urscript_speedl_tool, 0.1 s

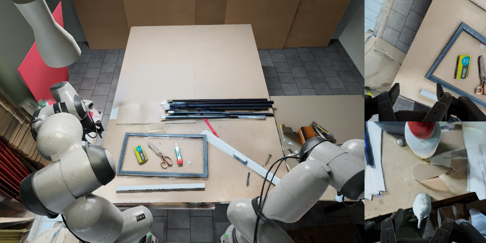R 846 1181 291, -1 100 -1, 95 0 -30, 65. L -482 955 528, 8 98 -16, 90 0 44, 69. Camera 1205, -2 83 55, 100 2 0

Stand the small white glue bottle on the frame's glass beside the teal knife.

speedl(in_tool([-0.001, 0.003, 0.049, 0.00, 0.00, 0.00]), a=5) # right
rq_move(71) # right
speedl(in_tool([0.000, 0.000, 0.000, 0.00, 0.00, 0.00]), a=5) # left
rq_move(58) # left
